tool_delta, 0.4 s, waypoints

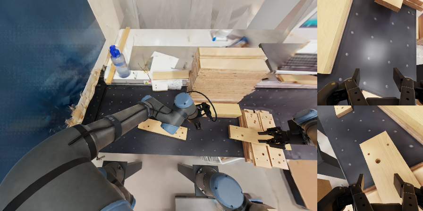R 617 674 111, -60 79 13, 53 26 81, 55. L 253 674 196, 50 86 -11, 14 -21 -97, 61. Camera 811, -1 90 45, 100 1 0

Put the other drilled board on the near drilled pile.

R597438586497485427507 L397467436501490574505
